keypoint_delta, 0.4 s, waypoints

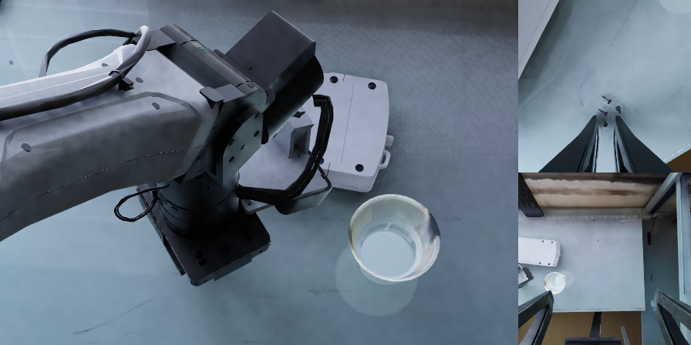R 292 411 263, 3 88 48, 100 0 -7, 98. L -27 705 251, 0 100 -2, 50 -2 -87, 18. Camera 719, 2 91 41, 100 -3 0

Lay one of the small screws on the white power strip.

R500500500495500500504500500 L499505498492500500497500491
